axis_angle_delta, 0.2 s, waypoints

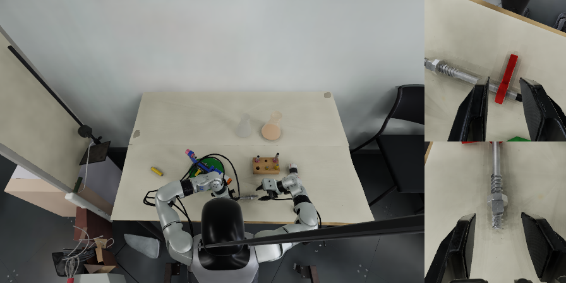R 249 -178 40, -6 77 -64, 100 7 -1, 41. L 210 -34 69, -23 -31 -92, -32 92 -24, 27. Camera -96 17 1053, 53 1 -85, -3 -100 -3

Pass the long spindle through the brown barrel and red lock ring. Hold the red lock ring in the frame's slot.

right position: 0.0 -0.1 0.0; rotation: -0.01 -0.07 -1.00 0.6; gripper: 4.1
left position: -0.3 -0.2 -0.4; rotation: 0.61 -0.68 -0.40 11.6; gripper: 2.8
